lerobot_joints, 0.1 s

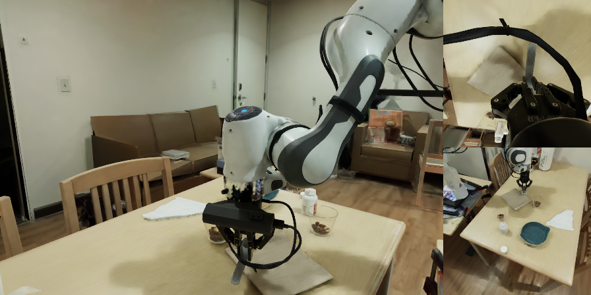R joints 0 27 23 -122 -34 141 125, 529 195 57, 6 -18 -98, 97 26 1, 21. Camera 231 750 459, 54 -81 -23, -83 -55 1
{"j1.pos": 0.1, "j2.pos": 26.7, "j3.pos": 23.0, "j4.pos": -121.9, "j5.pos": -34.3, "j6.pos": 141.1, "j7.pos": 125.2, "grip.pos": 23}

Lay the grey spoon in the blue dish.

{"j1.pos": -8.9, "j2.pos": 21.1, "j3.pos": 26.0, "j4.pos": -123.1, "j5.pos": -26.0, "j6.pos": 138.4, "j7.pos": 106.9, "grip.pos": 0}
